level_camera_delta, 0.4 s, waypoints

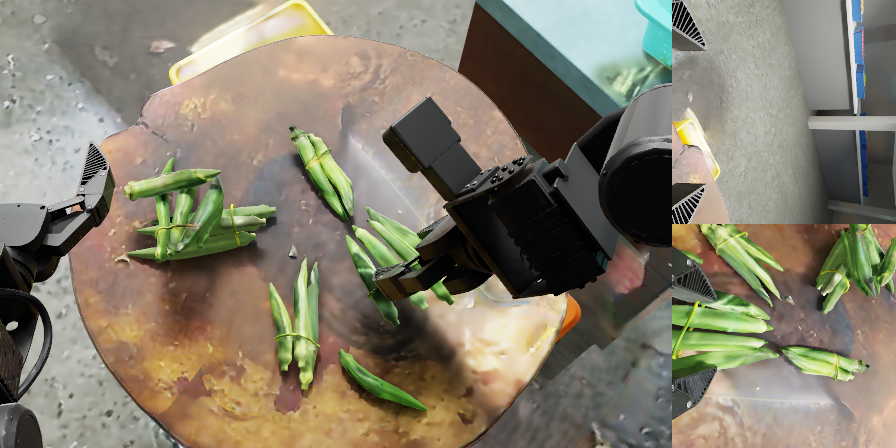R 76 734 283, -33 92 23, 72 9 69, 60. L -291 663 379, -3 29 96, 100 0 3, 108. Camera 957, 0 92 40, 100 0 0

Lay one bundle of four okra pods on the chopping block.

R566508538496488515493
